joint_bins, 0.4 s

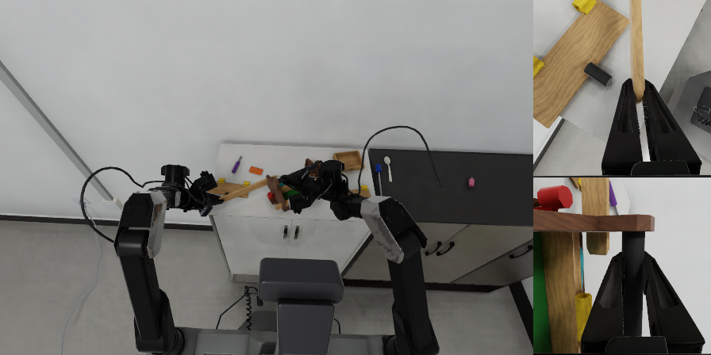R joints 28 128 -78 -29 30 -92, 459 7 117, 46 83 -32, 33 18 93, 16. L joints 0 116 -65 7 -44 50, 408 219 60, 36 -68 -64, -88 -48 1, 7. Camera -84 50 927, 56 2 -83, 3 -100 0

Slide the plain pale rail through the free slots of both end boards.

128 128 128 128 128 128 0 122 131 124 125 131 121 8
